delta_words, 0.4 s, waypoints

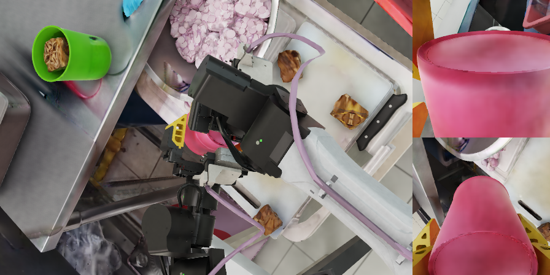R -413 716 -30, -74 66 -14, 67 70 -24, 73. L -452 741 -38, 2 27 96, 67 71 -21, 94. Camera 960, -53 85 -6, 85 53 0

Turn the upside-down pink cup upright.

R up 4 near 1 tipleft 1 close 40 L right 1 down 4 near 17 tipnear 2 open 1
